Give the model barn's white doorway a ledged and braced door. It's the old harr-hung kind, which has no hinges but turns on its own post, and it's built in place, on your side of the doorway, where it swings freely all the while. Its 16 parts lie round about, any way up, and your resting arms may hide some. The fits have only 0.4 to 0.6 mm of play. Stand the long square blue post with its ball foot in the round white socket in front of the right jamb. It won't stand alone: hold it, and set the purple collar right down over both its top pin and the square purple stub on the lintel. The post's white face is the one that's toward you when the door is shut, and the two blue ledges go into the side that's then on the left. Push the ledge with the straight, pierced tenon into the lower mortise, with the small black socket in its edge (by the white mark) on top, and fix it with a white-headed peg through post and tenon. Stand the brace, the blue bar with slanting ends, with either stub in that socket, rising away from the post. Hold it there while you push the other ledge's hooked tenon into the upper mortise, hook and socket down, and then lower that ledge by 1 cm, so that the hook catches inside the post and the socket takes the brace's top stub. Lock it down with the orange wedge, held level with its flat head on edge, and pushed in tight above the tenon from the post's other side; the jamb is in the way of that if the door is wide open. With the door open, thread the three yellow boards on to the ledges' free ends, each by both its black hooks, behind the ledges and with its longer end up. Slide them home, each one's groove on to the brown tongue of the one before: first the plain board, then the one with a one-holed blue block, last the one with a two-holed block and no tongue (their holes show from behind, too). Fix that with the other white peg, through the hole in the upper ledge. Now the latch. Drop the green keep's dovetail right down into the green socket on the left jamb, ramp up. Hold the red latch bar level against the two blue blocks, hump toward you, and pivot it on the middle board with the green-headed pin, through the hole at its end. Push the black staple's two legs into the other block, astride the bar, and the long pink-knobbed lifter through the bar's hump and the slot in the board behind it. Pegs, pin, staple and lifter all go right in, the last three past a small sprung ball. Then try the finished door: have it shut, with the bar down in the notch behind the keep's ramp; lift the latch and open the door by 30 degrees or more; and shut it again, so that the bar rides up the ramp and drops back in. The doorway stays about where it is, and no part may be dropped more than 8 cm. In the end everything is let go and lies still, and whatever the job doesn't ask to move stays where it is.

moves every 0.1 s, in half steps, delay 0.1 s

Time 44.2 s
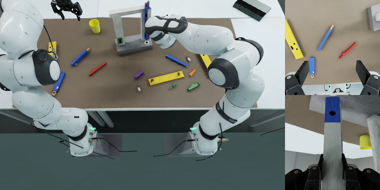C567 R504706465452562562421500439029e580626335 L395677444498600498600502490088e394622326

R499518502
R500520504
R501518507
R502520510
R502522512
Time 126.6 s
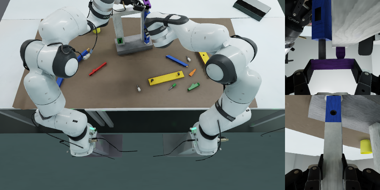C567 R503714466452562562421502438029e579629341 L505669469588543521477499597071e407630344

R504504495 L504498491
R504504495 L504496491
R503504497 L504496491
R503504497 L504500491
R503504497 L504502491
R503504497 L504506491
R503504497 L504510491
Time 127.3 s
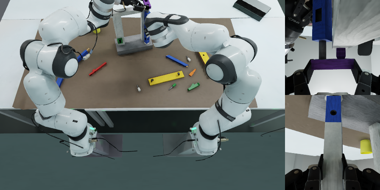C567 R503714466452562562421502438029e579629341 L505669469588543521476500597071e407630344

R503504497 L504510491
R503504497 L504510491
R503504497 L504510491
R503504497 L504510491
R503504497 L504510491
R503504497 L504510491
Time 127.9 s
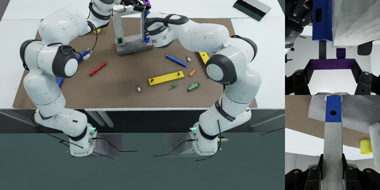C567 R503714466452562562421502438029e579629341 L505669469588542522476500597071e407630344

R503504497 L504510491
R503504497 L504510491
R503504497 L503510493
R503504497 L503510493
R503504497 L503510493
R503504497 L503510493
R503504497 L503510493
R503504497 L503512493
R503504497 L503512493
R503504497 L503514493
R503504497 L503514493
R503504497 L503514493
R503504497 L503514493
R503504497 L503514493
R503504497 L503514493
R503504497 L503514493
R503504497 L503514493
R503504497 L503514493
R503504497 L503514493
R503504497 L503514493
R503504497 L503514493
R503504497 L503514493
R503504497 L503514493
R503504497 L503514493
R503504497 L502510494
R503504497 L500504496
R503504497 L499500497
R503504497 L498494499
R503504497 L500494500
R503504497 L501494498
R503504497 L501494498
R503504497 L502496496
R503504497 L502496496
R503504497 L502496496
R503504497 L502496496
R503504497 L502494496
R503504497 L502496496
R503504497 L502496496
R503504497 L502496496
R503504497 L501496498
R503504497 L501496498
R503504497 L501496498
R503504497 L501496498
R503504497 L501496498
R503504497 L501496498
R503504497 L501496498
R503504497 L501496498
R503504497 L501496498
R503504497 L501496498
R503504497 L501496498
R503504497 L501500498
R503504497 L501502498
R503504497 L501506498
R503504497 L501510498
R503504497 L501510498
R503504497 L501510498
R503504497 L501510498
R503504497 L500510500
R503504497 L500510500
R503504497 L500510500
R503504497 L500510500
R503504497 L500510500
R503504497 L500510500
R503504497 L500510500
R503504497 L500510500
R503504497 L500510500
R503504497 L500510500
R503504497 L500512500
R503504497 L500512500
R503504497 L500514500
R503504497 L500514500
R503504497 L500514500
R503504497 L500514500
R503504497 L500514500
R503504497 L500514500
R503504497 L500514500
R503504497 L500514500
R503504497 L500514500
R503504497 L500514500
R503504497 L498514499
R503504497 L498514499
R503504497 L500514500
R503504497 L498514499
R503504497 L498514499
R503504497 L500504500
R503504497 L500494500
R503504497 L500494500
R503504497 L500496500
R503504497 L498496499
R503504497 L498496499
R503504497 L498496499
R503504497 L498496499
R503504497 L498496499
R503504497 L498496499
R503504497 L498496499
R503504497 L498496499
R503504497 L498496499
R503504497 L498496499
R503504497 L498496499
R503504497 L498496499
R503504497 L498496499
R503504497 L497496501
R503504497 L497496501
R503504497 L497496501
R503504497 L497496501
R503504497 L497496501
R503504499 L497496501
R503504499 L497496501
R503504499 L497500501
R503504499 L497504501
R503504499 L497508501
R503504499 L497510501
R503504499 L497510501
R503504499 L497510501
R503504499 L497510501
R503504499 L497510501
R503504499 L497510501
R503504499 L497510501
R503504499 L497510501
R503504499 L497510501
R503504499 L497510501
R503504499 L497510501
R503504499 L497510501
R503504499 L497510501
R503504499 L497510501
R503504499 L497512501
R503504499 L497512501
R503504499 L497514501
R503504499 L497514501
R503504499 L497514501
R503504499 L497514501
R503504499 L497514501
R503504499 L497514501
R503504499 L497514501
R503504499 L497514501
R503504499 L497514501
R503504499 L497514501
R503504499 L497514501
R503504499 L497514501
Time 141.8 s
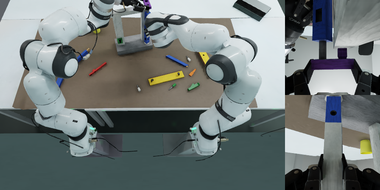C567 R503714465452562562421502438029e579629341 L506670468588543520478499597071e407630344

R503504499 L497514501
R503504499 L497514501
R503504499 L497514501
R503504499 L497510501
R503504499 L497504501
R503504499 L498500499
R503504499 L498494499
R503504499 L498496499
R503504499 L497496501
R503504499 L497496501
R503504499 L497496501
R503504499 L497496501
R503504499 L497496501
R503504499 L497496501
R503504499 L497496501
R503504499 L497496501
R503504499 L497496501
R503504499 L497496501
R503504499 L497496501
R503504499 L497496501
R503504499 L497496501
R503504499 L497496501
R503504499 L497496501
R503504499 L497496501
R503504499 L497496501
R503504499 L497496501
R503504499 L497496501
R503504499 L497496501
R503504499 L497496501
R503504499 L497500501
R503504499 L497504501
R503504499 L497508501
R503504499 L497512501
R503504499 L497512501
R503504499 L497512501
R503504499 L497512501
R503504499 L497512501
R503504499 L497512501
R503504499 L497512501
R503504499 L497512501
R503504499 L497512501
R503504499 L497512501
R503504499 L497512501
R503504499 L497512501
R503504499 L497512501
R503504499 L497512501
R503504499 L497512501
R503504499 L497514501
R503504499 L497514501
R503504499 L497516501
R503504499 L497516501
R503504499 L497516501
R503504499 L497516501
R503504499 L497514501
R503504499 L497514501
R503504499 L497514501
R503504499 L497514501
R503504499 L497514501
R503504499 L497514501
R503504499 L497514501
R503504499 L497514501
R503504499 L497514501
R503504499 L497514501
R503504499 L497510501
R503504499 L497504501
R503504499 L498500499
R503504499 L498494499
R503504499 L497494501
R503504499 L497496501
R503504499 L497496501
R503504499 L497496501
R503504499 L497496501
R503504499 L497496501
R503504499 L497496501
R503504499 L497496503
R503504499 L497496501
R503504499 L497496501
R503504499 L497496503
R503504499 L497496503
R503504499 L497496503
R503504499 L497496501
R503504499 L497496503
R503504499 L497496503
R503504499 L497496503
R503504499 L497496503
R503504499 L497496503
R503504499 L497496503
R503504499 L497496503
R503504499 L497496503
R503504499 L497500503
R503504499 L497504503
R503504499 L497508503
R503504499 L497510503
R503504499 L497510503
R503504499 L497510503
R503504499 L497510503
R503504499 L497510503
R503504499 L497510503
R503504499 L497510503
R503504499 L497510503
R503504499 L497508503
R503504499 L497504501
R503504499
R503504499
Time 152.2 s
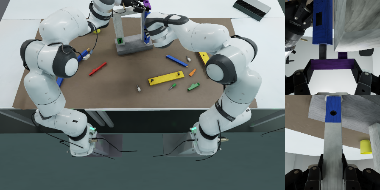C567 R503714465452562562421502438029e579629341 L506671468588543520478500598071e407630344

R503504499
R503504499 L498498504
R503504499 L498498504
R503504499 L498498504
R503504499 L498498504
R503504499 L498498504
R503504499 L499498502
R503504499 L499504502
R503504499 L499510502
R503504499 L499516502
R503504499 L499520502
R503504499 L499520502
R503504499 L500520500
R503504499 L499520502
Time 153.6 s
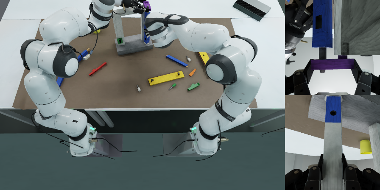C567 R503714465452562562421502438029e579629341 L506673468588543520479499598071e407630345

R503504499 L499520502
R503504499 L499522502
R503504499 L499520502
R503504499 L499516502
R503504499 L499514502
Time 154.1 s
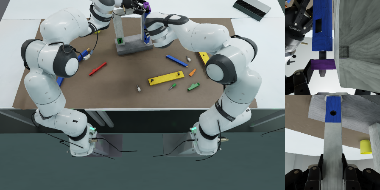C567 R503714465452562562421502438029e579629341 L506674468588543519479499598071e407631345

R503504499 L499514502
R503504499 L499514502
R503504499 L499514502
R503504499 L499514502
R503504499 L499514502
R503504499 L499514502
R503504499 L499514502
R503504499 L499514502
R503504499 L499514502
R503504499 L499514502
R503504499 L500510500
R503504499 L498506499500500500490
R503504499 L498506499499500502514
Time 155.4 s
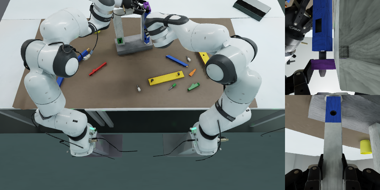C567 R503714465452562562421502438029e579629341 L506674468588543519479499598071e407631345

R503504499 L498506499499500502512
R503504499 L498506499499500502512
R503504499 L499504502500500500509
R503504499 L500488506
R503504499 L500478511
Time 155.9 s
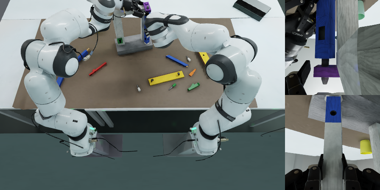C567 R503714465452562562421502438029e579629341 L505678467588544518480500598084e407631345

R503504499 L500478511
R503504499 L501478509
R503504499 L501484507
R503504499 L500490504
R503504499 L501496503
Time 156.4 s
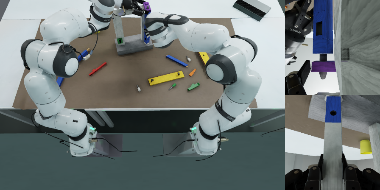C567 R503714465452562562421502438029e579629341 L505675468588543519479499598084e407631345

R503504499
R503504499
R503504499
R503504499
R503504499
R503504499
R503504499
R503504499
R503504499
R503504499
R503504499
R503504499
R503504499
R503508499 L476490494
R503512499 L453478489
R503512499 L432466482
R503512499 L416456472
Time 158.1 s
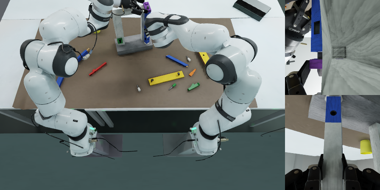C567 R503714465452562562421502438029e579629341 L503674469588542520479499598084e406630345

R503512499 L432466472
R503512499 L452480469
R503512499 L450496453502508505500
R503512499 L438504440503518508500
R503512499 L418506431506526511500
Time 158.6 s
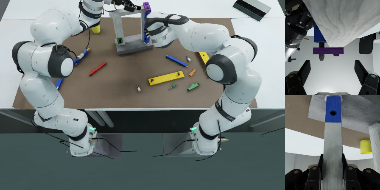C567 R503714465452562562421501438029e579629341 L493668467589542518480499598084e403628341

R503512499 L424506443508522512500
R503512499 L417508439509522515500
R503512499 L417512435511524515500
R503512499 L410514426513528516500
R503512499 L426514439509522515500
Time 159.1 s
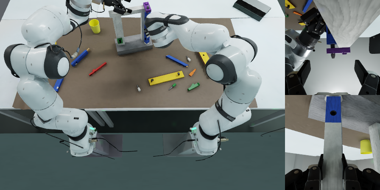C567 R503714465452562562421501438029e579629341 L480667459590544506496494600084e399626338

R503512499 L422516437509524515500
R503512499 L419520434511526515500
R503512499 L411522428512530518500
R503512499 L425520441509524515500
R503512499 L424524438509524515493
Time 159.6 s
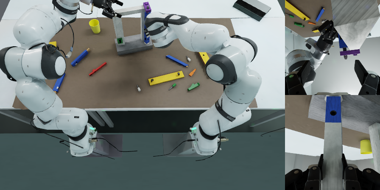C567 R503714465452562562421501438029e579629341 L467669452587549496511490599084e396625336

R503512499 L423530435511526515493
R503512499 L414536430511530515494
R503512499 L429530442510524513500
R503512499 L426536443510524513500
R503512499 L425544441509526515500
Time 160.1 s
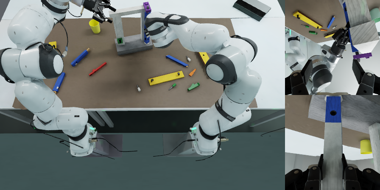C567 R503714465452562562421501438029e579629341 L456672445584553486525485596077e394625335

R503512499 L417554433511530515500
R503512499 L432544444508524512500
R503512499 L432548446508524512491
R503512499 L429554442508526512491
R503512499 L422562437509530515491
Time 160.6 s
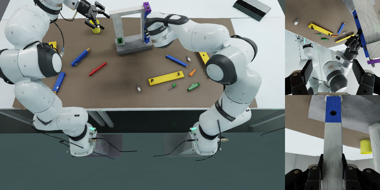C567 R503714465452562562421501438029e579629341 L445680438578558477540483590069e393625335

R503512499 L436550450508524512500
R503512499 L435550449508524512495
R503512499 L429554447508528512495
R503512499 L419562440508532512495
R503512499 L434548451507524509500
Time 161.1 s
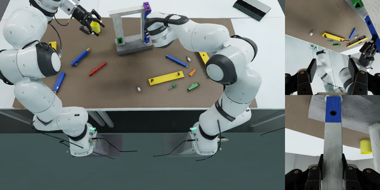C567 R503714465452562562421501438029e579629341 L435687432571563470552481583063e392625335

R503512499 L432550450507524509500
R503512499 L429556447506528511500
R503512499 L419562440508532512500
R503512499 L434548451504526510500
R503512499 L432548450504526510494
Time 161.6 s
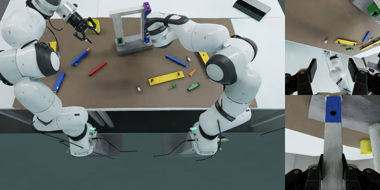C567 R503714465452562562421501438029e579629341 L424697425563568463566479573063e391625335

R503512499 L427552446506528511494
R503512499 L419560440508532512494
R503512499 L435548449505524509500
R503512499 L433548448505524509500
R503512499 L427550446506528511500
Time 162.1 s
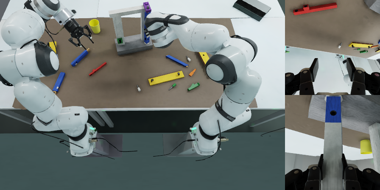C567 R503714465452562562421501438029e579629341 L415705419555572458575480563057e390625335

R503512499 L418556442510532513500
R503512499 L434544451509524510500
R503512499 L432546450509524510500
R503512499 L425548445510526513500
R503512499 L416554437510530513500
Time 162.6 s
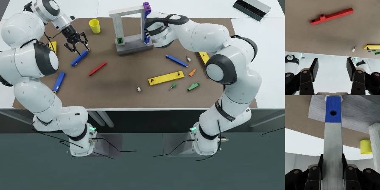C567 R503714465452562562421501438029e579629341 L403714414544576453585481549057e390624334

R503512499 L432538444509524510500
R503512499 L432538444509524510500
R503512499 L427542441511528511500
R503512499 L417548435512532514500
R503512499 L432536444509526510500
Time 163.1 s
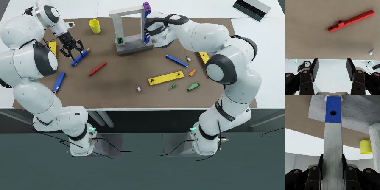C567 R503714465452562562421501438029e579629341 L392723408533580450592484535057e389624333

R503512499 L431534441509526510500
R503512499 L424536438511528511500
R503512499 L413540434512532514500
R503512499 L431530441509526510500
R503512499 L430526439509526510500
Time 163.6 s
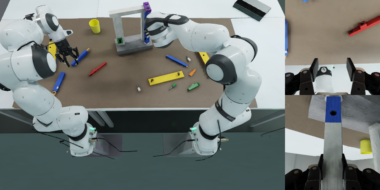C567 R503714465452562562421501438029e579629341 L381731401522584450597487521057e389623329

R503512499 L422526437511530511500
R503512499 L411530433512532512500
R503512499 L429522442510526508500
R503512499 L428520438510526508500
R503512499 L420518437509530510500
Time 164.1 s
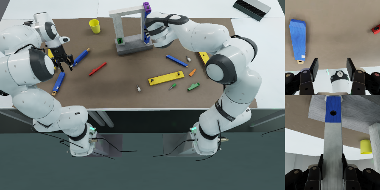C567 R503714465452562562421501438029e579629341 L371736395513587452599490508057e389622325

R503512499 L415520434510532513500
R503512499 L429514440509528510500
R503512499 L439512444508524508500
R503512499 L445508449508524508500
R503512499 L447508454506522507500
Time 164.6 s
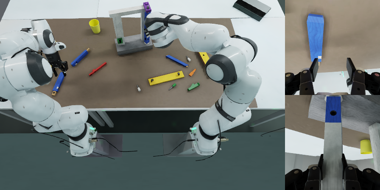C567 R503714465452562562421501438029e579629341 L358741388502589455600495494057e389620320

R503512499 L453506457506520507500
R503512499 L458504461506518507500
R503512499 L463502463504516506500
R503512499 L466500467504516506500
R503512499 L468498467504514506500
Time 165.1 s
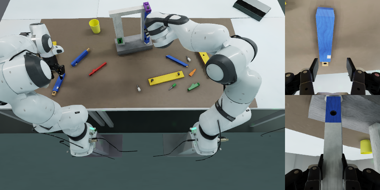C567 R503714465452562562421501438029e579629341 L354743385497590456599497488057e389620317

R503512499 L468498467504514506500
R503512499 L468498467504514506500
R503512499 L472498469503512503500
R503512499 L477496473503510503500
R503512499 L481494477503510503500
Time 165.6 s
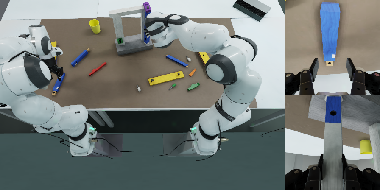C567 R503714465452562562421501438029e579629341 L351744383495590458599498484057e389620315

R503512499 L483494478503510503500
R503512499 L483494478503510503500
R503512499 L483494478503508503500
R503512499 L489494480501506503500
R503512499 L495494487
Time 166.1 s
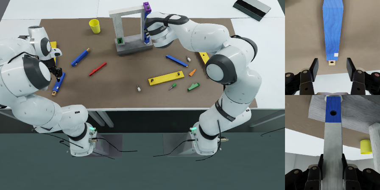C567 R503714465452562562421501438029e579629341 L349744381493591458598499482057e389620314

R503512499 L500496494
R503512499
R503512499
R503512499 L500502504
R503512499 L500502504
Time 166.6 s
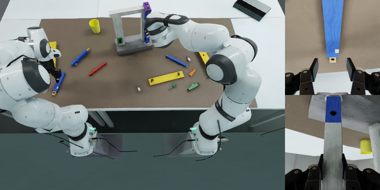C567 R503714465452562562421501438029e579629341 L349743380492591459598500480057e390619311

R503512499 L498502504
R503512499 L498502504
R503512499 L498502504
R503512499 L498502504
R503512499 L498502504
R503512499 L498502504
R503512499 L498524504
R503512499 L498542504
R503512499 L499554502
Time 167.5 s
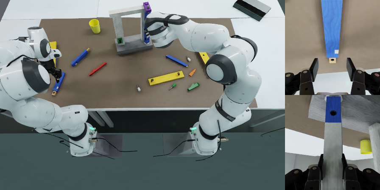C567 R503714465452562562421501438029e579629341 L349744380492591459598500480057e390620312

R503512499 L500546500
R503512499 L501540498
R503512499 L501534498
R503512499 L501530498
R503512499 L502528496
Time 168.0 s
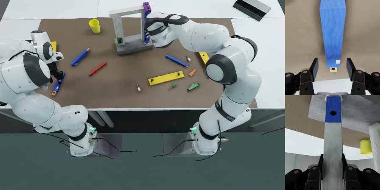C567 R503714465452562562421501438029e579629341 L348751381492591458598499479057e388620318

R503512499 L502526494
R503512499 L502524496
R503512499 L502524496
R503512499 L502524496
R503512499 L500520496
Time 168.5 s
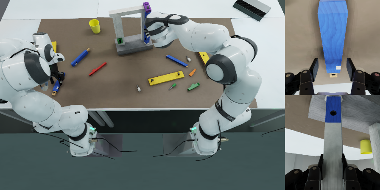C567 R503714465452562562421501438029e579629341 L348755381492591458598499479057e388621320

R503512499 L500514496
R503512499 L502510496
R503512499 L502506496
R503512499 L502504496
R503512499 L502504496
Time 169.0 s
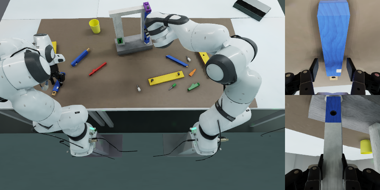C567 R503714465452562562421501438029e579629341 L348756381492591458598499480057e387621321

R503512499 L502504496
R503512499
R503512499
R503512499
R503512499
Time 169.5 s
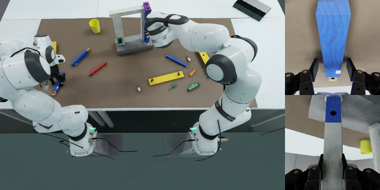C567 R503714465452562562421501438029e579629341 L349757380492591458598500480057e387621321

R503512499
R503512499
R503512499 L500498500502500501460
R503512499 L500498500502500501460
R503512499 L500498500500500500460
R503512499 L501498498500500500460
R503512499 L501498498500500500467
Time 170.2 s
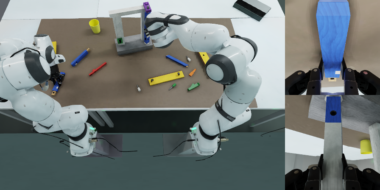C567 R503714465452562562421501438029e579629341 L348757380492591459598500480033e387621320

R503512499 L500498500500500500467
R503512499 L500498500500500500467
R503512499
R503512499
R503512499
R503512499
R503512499
R503512499
R503512499
R503512499
R503512499
R503512499
R503512499
R503512499
R503512499
R503512499
R503512499
R503512499
R503512499
R503512499 L500468500
R503512499 L500440500
R503512499 L500412500500502500490
R503512499 L499394502500506500490
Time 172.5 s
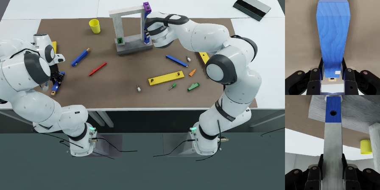C567 R503714465452562562421501438029e579629341 L349752380492590458598500481033e388620317

R503512499 L500410496495522502490
R503512499 L501432492488538502490
R503512499 L505456489484548502490
R503512499 L509472489480552500490
R503512499 L511478489480554502490
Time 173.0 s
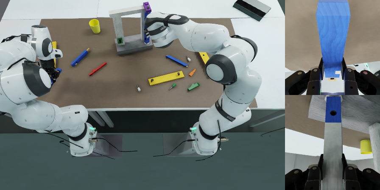C567 R503714465452562562421501438029e579629341 L348738378482588456594503466032e391619308

R503512499 L512480486478556502490
R503512499 L512480488478556502490
R503512499 L514478488478556500490
R503512499 L514478493478556500490
R503512499 L516480498478556502490
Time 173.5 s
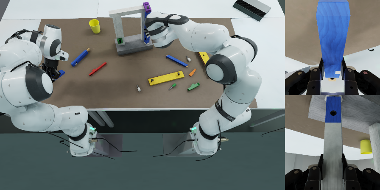C567 R503714465452562562421501438029e579629341 L348734377463581454578500438033e393619306

R503512499 L516482502478556502490
R503512499 L518484508475556503490
R503512499 L519486512475556503490
R503512499 L518486514474556504490
R503512499 L521486517474554504490
